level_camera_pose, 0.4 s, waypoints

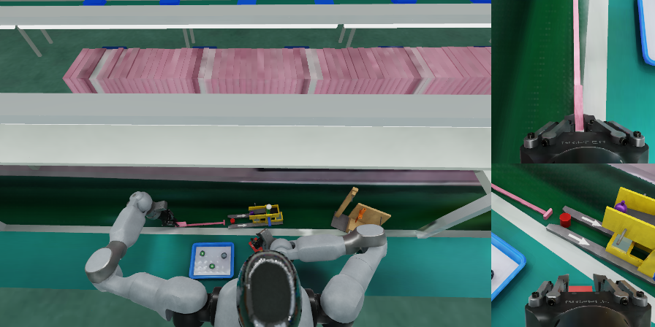R 24 1302 443, -36 80 49, 80 -1 60, 34. L -397 1342 531, 38 93 3, 8 0 -100, 12. Camera 1383, -1 82 57, 100 2 0
R506826361464580549580499560034 L401836383538593503508500400012

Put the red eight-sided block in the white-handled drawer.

R519825362464580548580500560034 L401836383538593503508500400000
